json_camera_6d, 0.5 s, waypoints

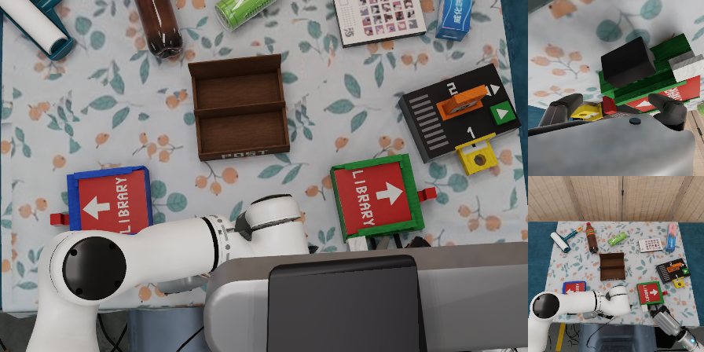R 233 118 1028, 10 -49 87, -93 -35 -10, 75, tips -8 58 130, -8 150 137, -14 92 79, -32 91 75, -51 96 71. L -89 100 998, 40 -17 90, -85 29 43, 75, tips -4 51 136, -3 144 145, 8 87 85, 26 89 81, 44 95 78. Camera 1102, 0 -19 -98
{"right": {"position": [0.233, 0.118, 1.028], "rotation": [-0.353, 0.797, 0.490, -0.931, -0.352, -0.096], "gripper": 0.075, "thumb": [-0.008, 0.058, 0.130], "index": [-0.008, 0.150, 0.137], "middle": [-0.014, 0.092, 0.079], "ring": [-0.032, 0.091, 0.075], "little": [-0.051, 0.096, 0.071]}, "left": {"position": [-0.089, 0.100, 0.998], "rotation": [0.332, 0.943, 0.025, -0.853, 0.288, 0.434], "gripper": 0.075, "thumb": [-0.004, 0.051, 0.136], "index": [-0.003, 0.144, 0.145], "middle": [0.008, 0.087, 0.085], "ring": [0.026, 0.089, 0.081], "little": [0.044, 0.095, 0.078]}}

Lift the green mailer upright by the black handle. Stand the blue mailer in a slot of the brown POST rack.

{"right": {"position": [0.214, 0.173, 1.023], "rotation": [0.120, 0.675, 0.728, -0.986, 0.169, 0.005], "gripper": 0.083, "thumb": [-0.008, 0.058, 0.130], "index": [-0.008, 0.149, 0.137], "middle": [-0.014, 0.092, 0.079], "ring": [-0.032, 0.091, 0.075], "little": [-0.051, 0.096, 0.071]}, "left": {"position": [-0.244, 0.161, 1.005], "rotation": [0.127, 0.992, -0.012, -0.991, 0.126, -0.037], "gripper": 0.083, "thumb": [-0.004, 0.052, 0.136], "index": [-0.003, 0.144, 0.145], "middle": [0.008, 0.087, 0.085], "ring": [0.026, 0.089, 0.081], "little": [0.044, 0.095, 0.078]}}
